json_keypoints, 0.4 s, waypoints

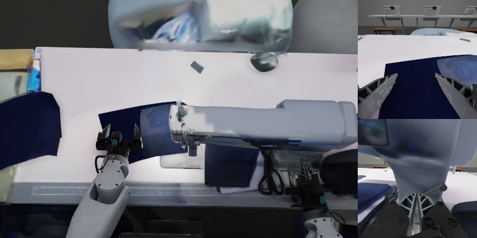R 291 -395 61, 97 9 -21, 9 -100 0, 0. L 404 171 9, 86 4 -51, 4 -100 0, 82. Camera 95 -22 1112, 30 1 -95, 2 -100 0
{"right": {"points": [173.9, -405.6, 85.9, 289.9, -385.4, 60.6, 291.7, -405.3, 60.7]}, "left": {"points": [301.0, 166.4, 70.3, 406.3, 119.7, 9.1, 402.1, 221.9, 9.3]}}

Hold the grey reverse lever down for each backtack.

{"right": {"points": [172.3, -406.2, 82.0, 288.0, -386.4, 54.8, 289.7, -406.3, 54.9]}, "left": {"points": [282.5, 166.5, 64.0, 386.1, 119.4, 0.1, 382.3, 221.9, 0.8]}}
